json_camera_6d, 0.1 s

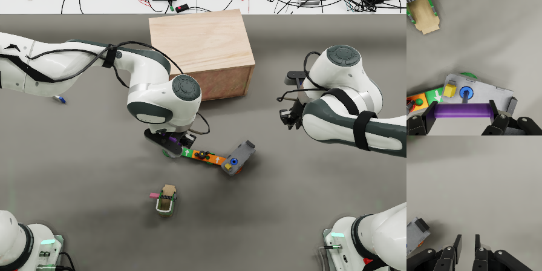R 295 -32 951, -2 40 92, 100 -1 2, 22. L -106 15 1000, -19 36 91, -86 -50 2, 72. Camera 1028, 2 -40 -92
{"right": {"position": [0.295, -0.032, 0.951], "rotation": [-0.017, -0.916, 0.401, 1.000, -0.008, 0.024], "gripper": 0.022}, "left": {"position": [-0.106, 0.015, 1.000], "rotation": [-0.466, 0.786, -0.407, -0.864, -0.503, 0.018], "gripper": 0.072}}

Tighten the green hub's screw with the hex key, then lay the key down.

{"right": {"position": [0.295, -0.032, 0.951], "rotation": [-0.018, -0.916, 0.401, 1.000, -0.009, 0.024], "gripper": 0.022}, "left": {"position": [-0.102, 0.008, 0.978], "rotation": [-0.433, 0.805, -0.406, -0.881, -0.473, 0.001], "gripper": 0.033}}
